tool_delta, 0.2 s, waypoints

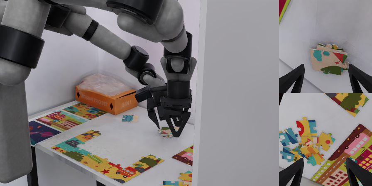R 99 472 1019, 1 100 -1, 15 0 99, 64. L 96 574 1278, 24 96 10, -97 25 -1, 66. Camera 619, 0 35 94, 100 0 0

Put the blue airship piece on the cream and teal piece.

R500500500500500500499 L461536487492501504504
